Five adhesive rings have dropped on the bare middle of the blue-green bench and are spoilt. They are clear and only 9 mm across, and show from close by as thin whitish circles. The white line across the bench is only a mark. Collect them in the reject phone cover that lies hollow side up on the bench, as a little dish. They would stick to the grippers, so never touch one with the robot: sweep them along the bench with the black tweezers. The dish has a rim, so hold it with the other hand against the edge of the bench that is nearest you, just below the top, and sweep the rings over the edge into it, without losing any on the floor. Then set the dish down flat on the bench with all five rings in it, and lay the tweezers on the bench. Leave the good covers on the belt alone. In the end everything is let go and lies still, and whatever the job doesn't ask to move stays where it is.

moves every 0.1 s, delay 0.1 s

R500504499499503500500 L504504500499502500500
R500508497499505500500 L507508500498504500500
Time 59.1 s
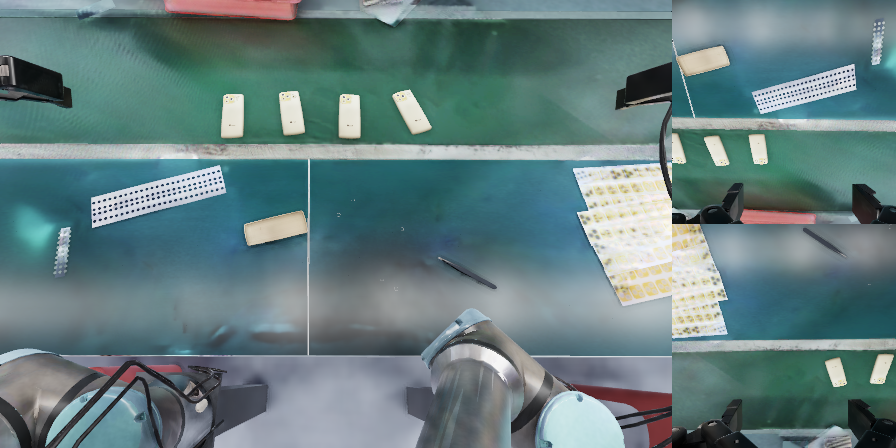C568 R594590326502587549400501503088 L410592328499588548400500499087

R499520493497513500495 L517520501494509500500
R498531489495520501495 L527531501490513501500
R496547483492531502488 L541546502485520502500
R495561478490540503488 L552559502481526503500
R494572473489548504484 L562570502478531505495
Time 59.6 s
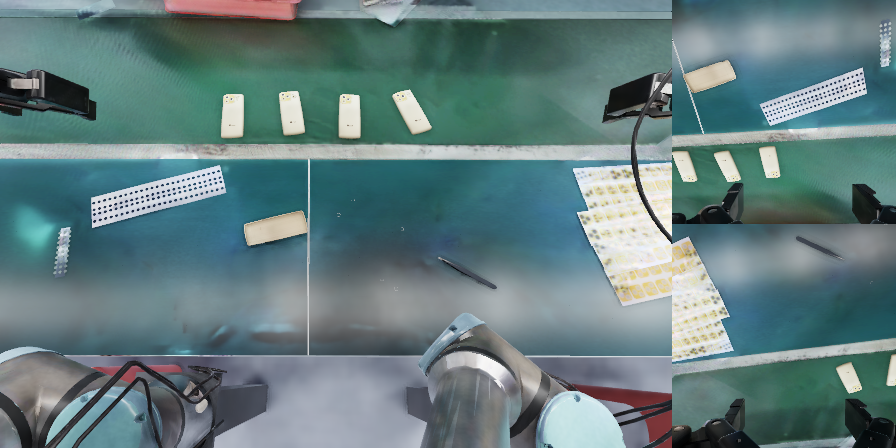C568 R593599323510590542403501522082 L418600328504592540401500512087

R494580470488553505486 L568577502477534506495
R494585468488556507484 L571582501476536508493
R493588467488558509486 L572584501476536510490
R493589467490559510484 L573585501476537512493
R492590466491559511486 L573585501477537514500
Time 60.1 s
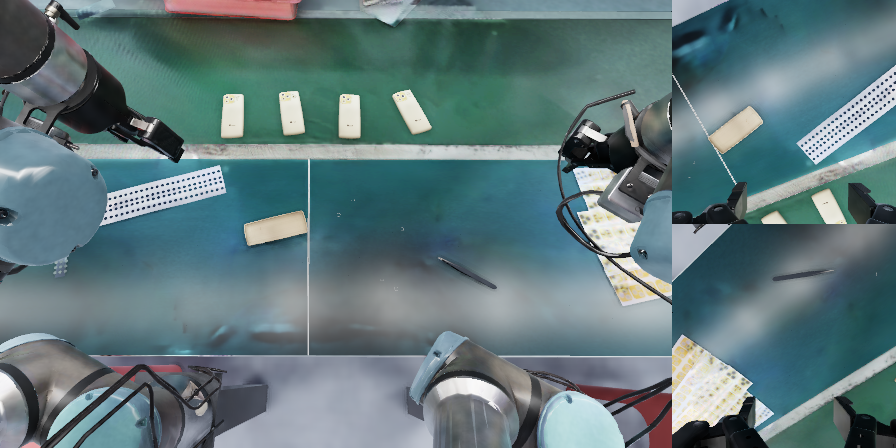C568 R591624313521596521430500571063 L438623329507599514411499546081

R492590466492560513483 L573585501478537516495
R491590466494560514485 L573585501479537517500
R491590467495560515484 L572584502481537519500
R491590467497560515486 L572583502483537520500
R490589468499558515484 L571582502485537521495
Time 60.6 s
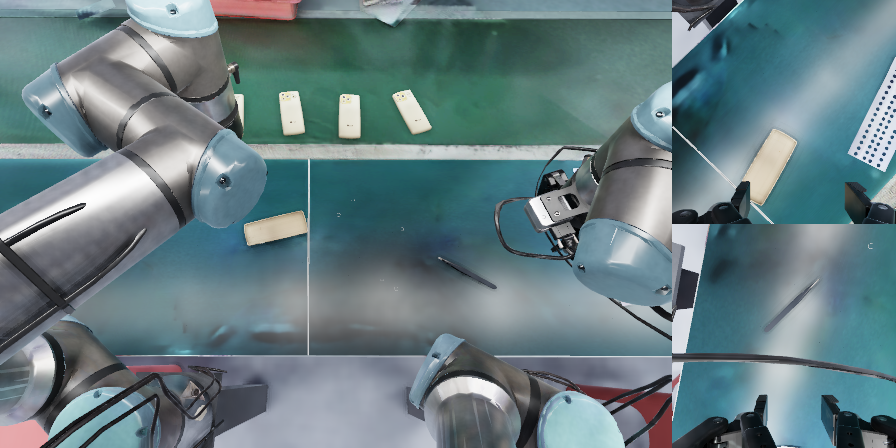C568 R589651304514599502485500599046 L460649330490599492436500576076

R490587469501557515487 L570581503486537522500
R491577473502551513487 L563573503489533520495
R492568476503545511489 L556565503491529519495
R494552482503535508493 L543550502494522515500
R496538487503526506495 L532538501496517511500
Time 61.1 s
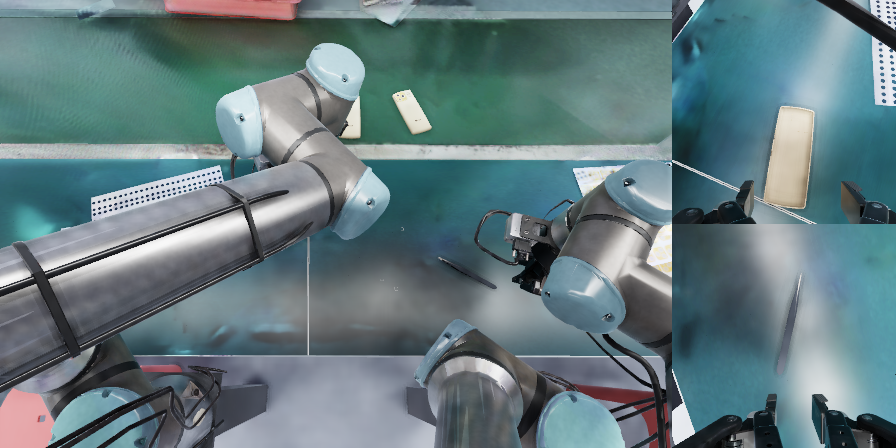C568 R586675295500600500538500592030 L479671331466593488465500594072

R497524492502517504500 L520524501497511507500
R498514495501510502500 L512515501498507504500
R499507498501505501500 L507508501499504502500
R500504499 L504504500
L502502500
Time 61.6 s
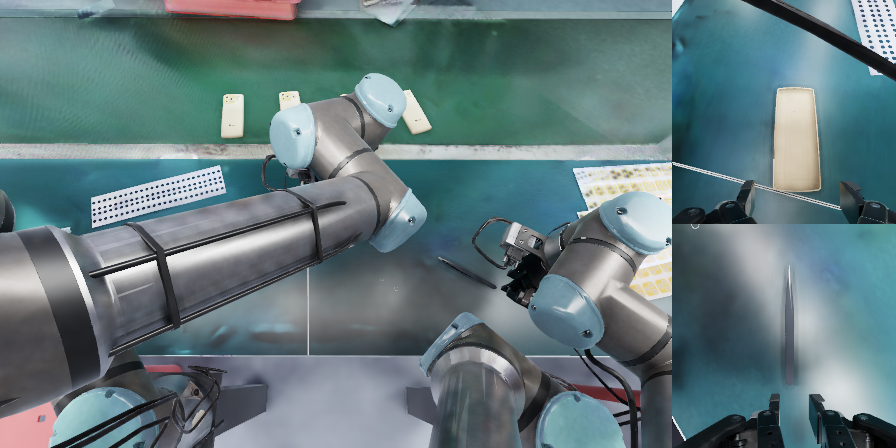C568 R586681293497600501551500586028 L484677331459591489474500597071

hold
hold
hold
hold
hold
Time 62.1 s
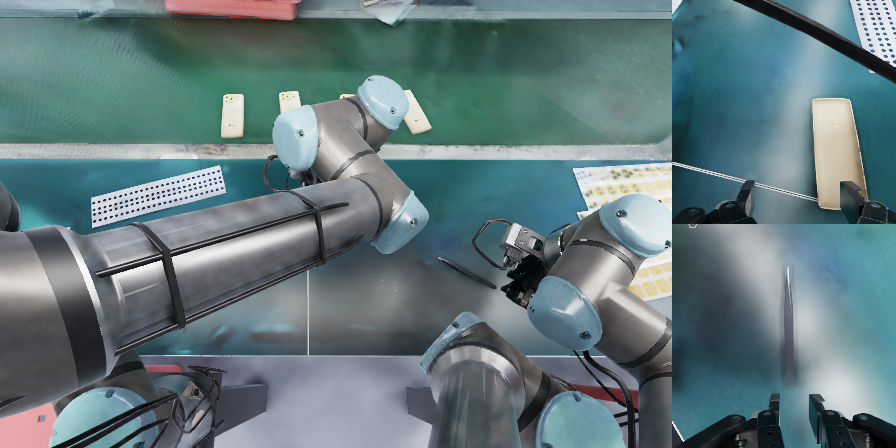C568 R586681293497600502551500586028 L485677331459591489475500597071

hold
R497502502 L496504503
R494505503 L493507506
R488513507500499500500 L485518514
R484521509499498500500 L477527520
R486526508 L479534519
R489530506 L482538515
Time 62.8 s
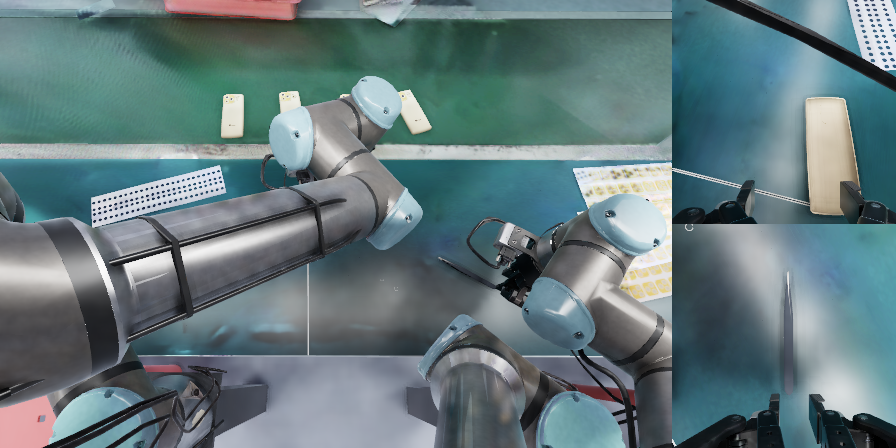C568 R583684295497600502551500586028 L481681335459591490475500597071

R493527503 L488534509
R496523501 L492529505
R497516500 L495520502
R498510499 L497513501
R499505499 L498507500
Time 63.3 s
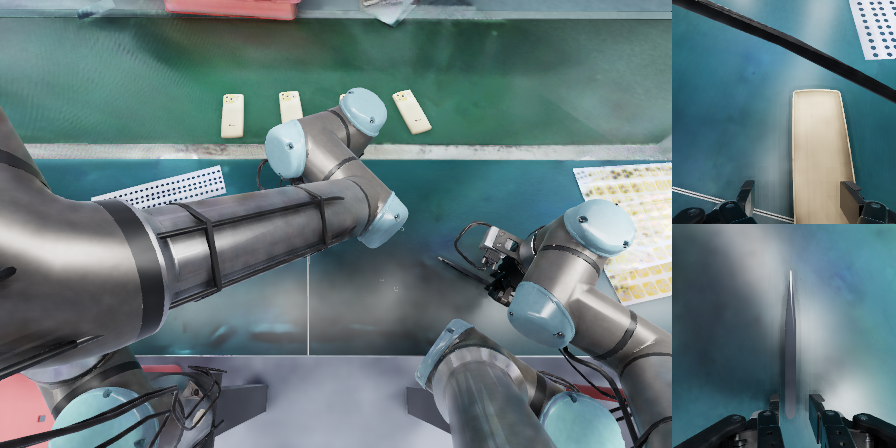C568 R581691296497600501550500587028 L479690337459591490475500597071

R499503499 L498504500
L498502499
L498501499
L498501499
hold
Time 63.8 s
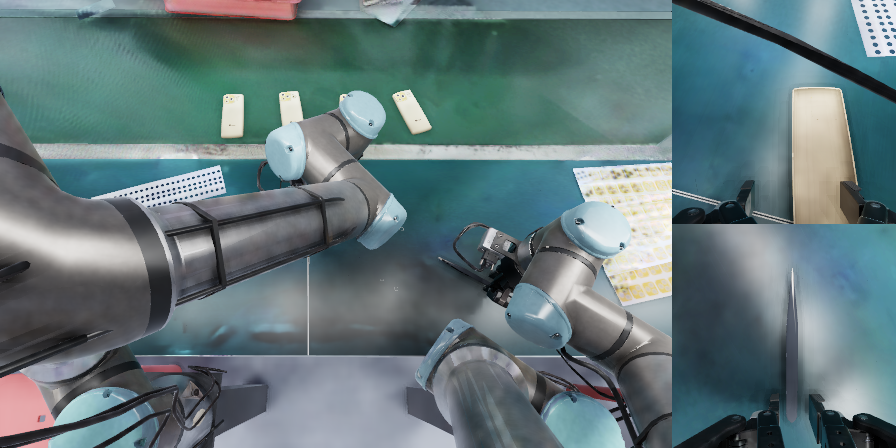C568 R581692296497600501550500587028 L478691337459591489475500597071

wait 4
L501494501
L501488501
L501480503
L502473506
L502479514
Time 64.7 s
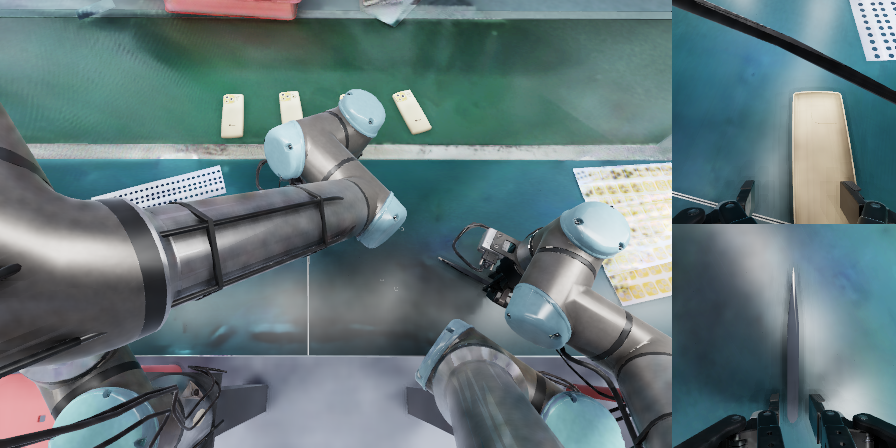C568 R581692295497600501550500587028 L478688337459591489475500597071

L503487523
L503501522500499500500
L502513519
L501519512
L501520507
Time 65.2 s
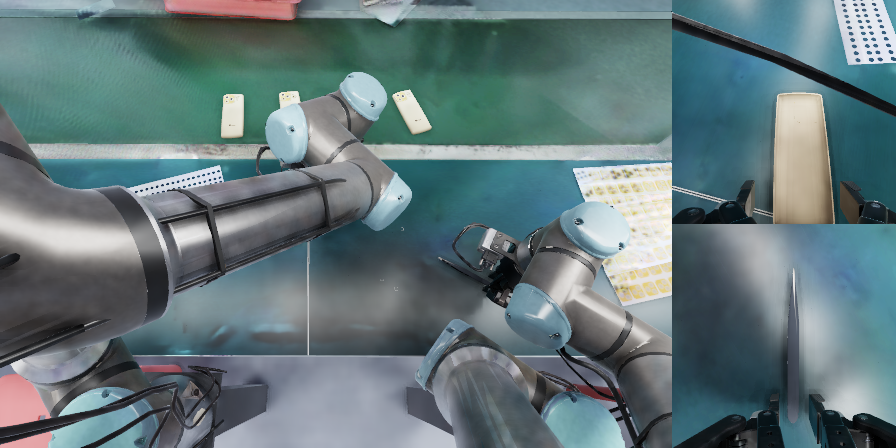C568 R581692295497600501550500587028 L479687343459591489474500597071

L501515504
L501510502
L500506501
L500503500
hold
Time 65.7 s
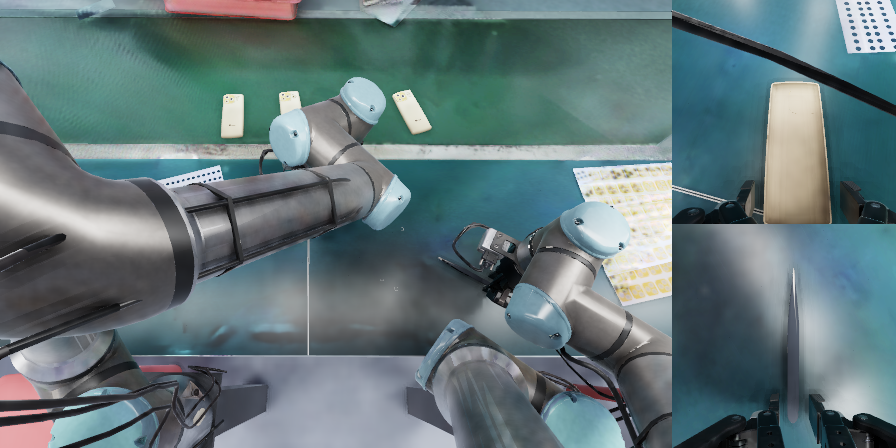C568 R581692295497600501550500587028 L479691344459591489474500597071

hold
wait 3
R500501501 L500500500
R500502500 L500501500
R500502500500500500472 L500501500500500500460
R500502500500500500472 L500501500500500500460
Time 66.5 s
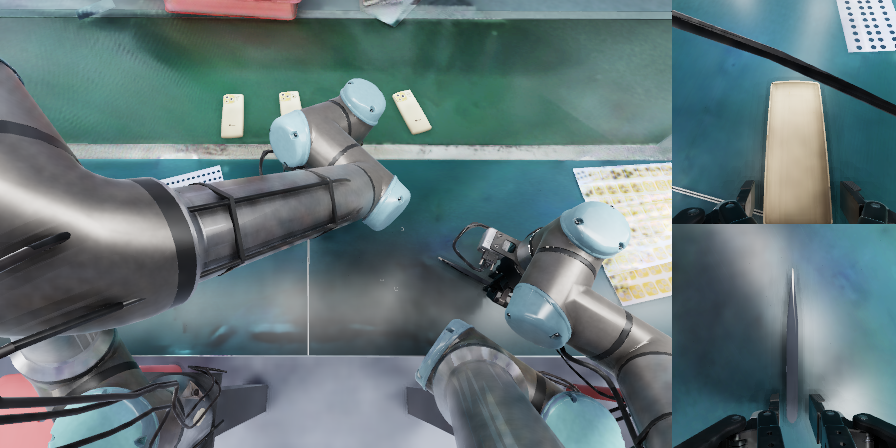C568 R581692296497600501550500587028 L479691343459591489474500597071

R500501500500500500472 L500501500500500500460
R499501499
R499501499500500501483 L500501500500500500466
R499501499500500501491 L500501500500500500477
R499496499500500501491 L500495500500500500477
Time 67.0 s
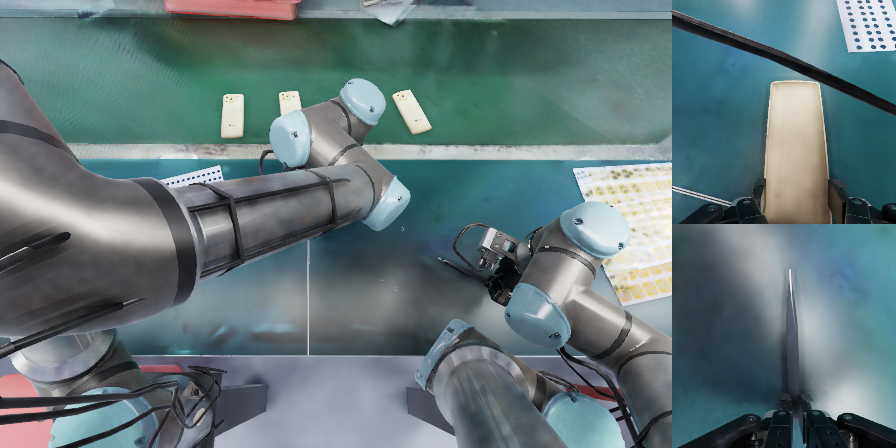C568 R582692296497600502550500587009 L479691343459591489474500597053

R499491499500499500491 L500490500500500500477
R497484503500497500491 L501480496500502500490
R496478509500495500491 L503471491500504500490
R489480521500489499491 L507472479501510499490
R483485531500483499491 L510477467501516499490
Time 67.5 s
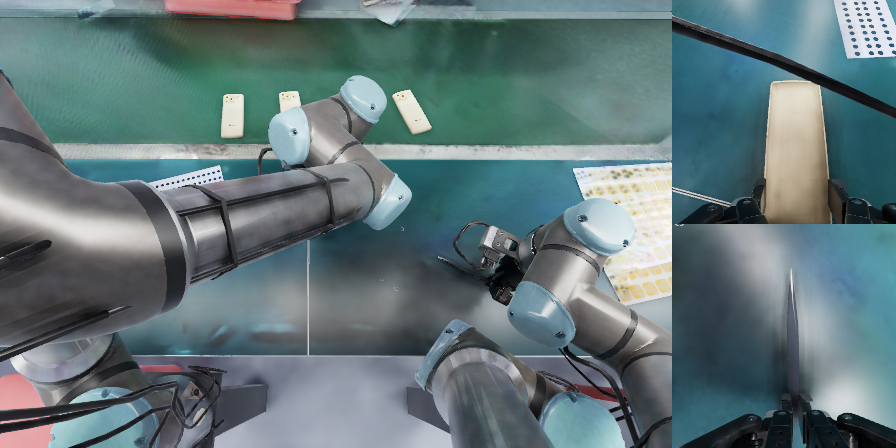C568 R580689297497600501547500588009 L479687342459590489476500597053

R473491547500475499491 L514486448500525500490
R466496559500468499491 L518493432500532500490
R459499570500462499491 L522498420500538500490
R455501577500458498491 L523500412500541500490
R452503581500456498491 L524502407500543500490
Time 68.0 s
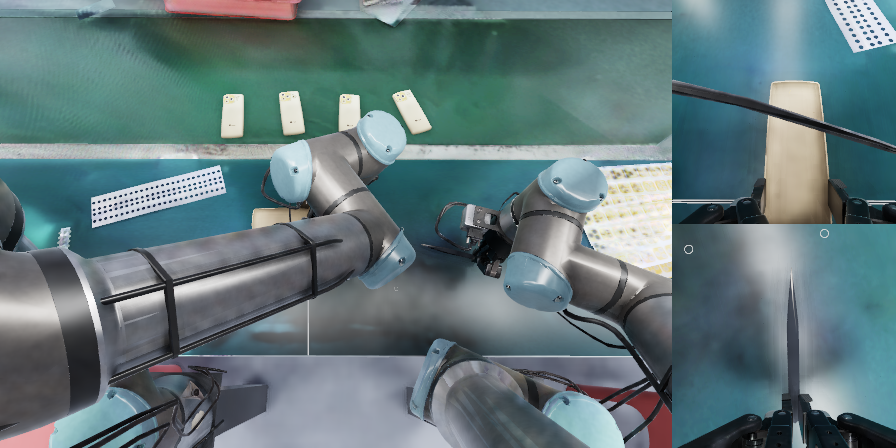C568 R572686313497600500519500598009 L484684324457590502506500600053

R451503582500455498491 L524503405500544499490
R455503575500459498491 L525503404500545499490
R459503568500462499491 L525504403500546499490
R468502553500471499491 L525504403500546500490
R475502541500478499491 L525504403500546500490
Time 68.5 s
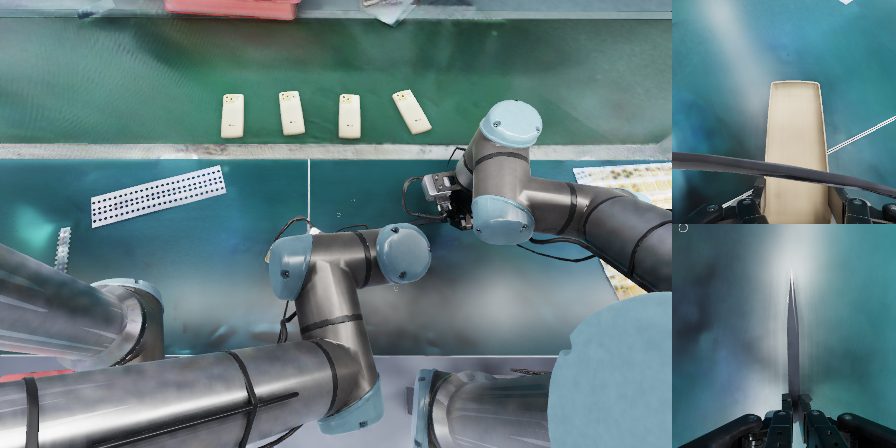C568 R559687335499600500476500597009 L492685294463591521550500586053

R484501526500486500491 L525504403500546500490
R490500516500492500491 L525504402500545500490
R495500508500495500491 L525504402500545499490
R497500504 L526504402500545499490
R499499502 L526504402500545499490
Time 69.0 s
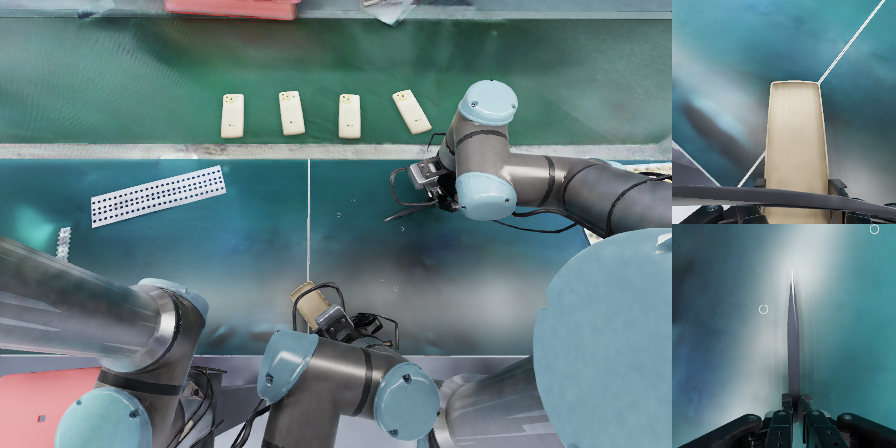C568 R555688341499600499465500594009 L500686265477591536584500554053

L526503402500545500490
L523503409500542500490
L521503417500538500490
L516502435500530500490
L512502450500523500490
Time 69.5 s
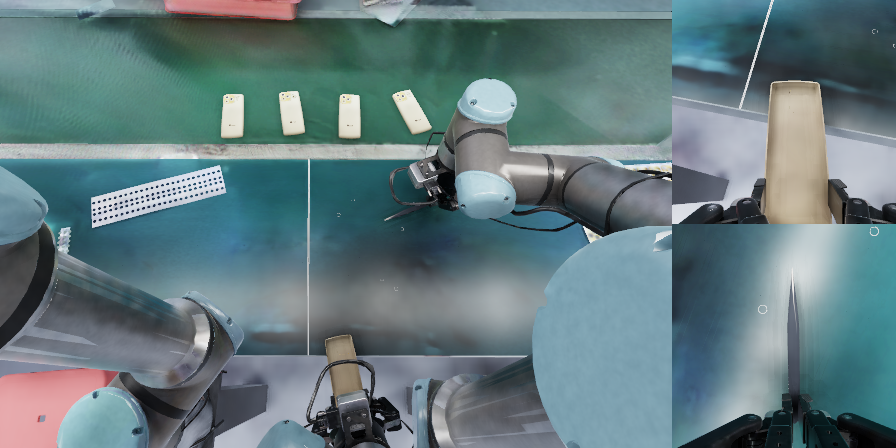C568 R555688342499600499464500593009 L507687238494591542599500513053

L508501468500515500490
L505500480500509500490
L503500489500505500490
L502499494
L502499497
